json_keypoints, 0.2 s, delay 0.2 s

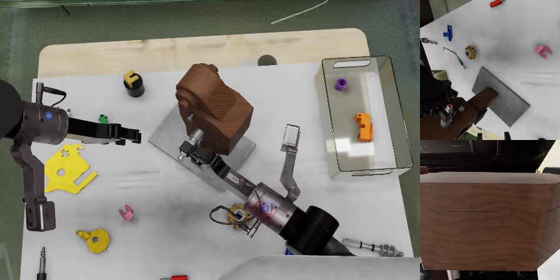R 354 95 199, 61 79 0, -1 0 -100, 11. L 378 206 202, 11 -62 -78, 13 78 -61, 35. Camera 112 64 964, 32 -1 -95, -3 -100 0
{"right": {"points": [281.1, 0.3, 199.8, 354.2, 95.4, 214.8, 354.0, 95.5, 184.0]}, "left": {"points": [364.7, 280.7, 295.2, 381.2, 227.8, 185.3, 373.9, 185.0, 218.3]}}

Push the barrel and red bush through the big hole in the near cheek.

{"right": {"points": [285.8, -3.3, 199.8, 359.1, 91.7, 209.2, 359.0, 91.7, 189.2]}, "left": {"points": [364.7, 280.8, 295.1, 381.2, 228.5, 184.8, 373.7, 184.5, 218.8]}}
